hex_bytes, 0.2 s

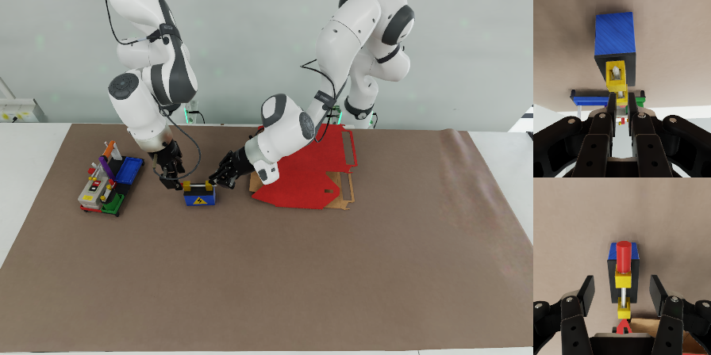R -227 773 564, 18 98 -1, -4 2 100, 63. L -127 770 564, -73 68 -1, -2 -3 -100, 13. Camera 891, 3 80 60, 100 -4 0

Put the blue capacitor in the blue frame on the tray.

7947FF8247FB8808053D18C57F37407D97C1849D47
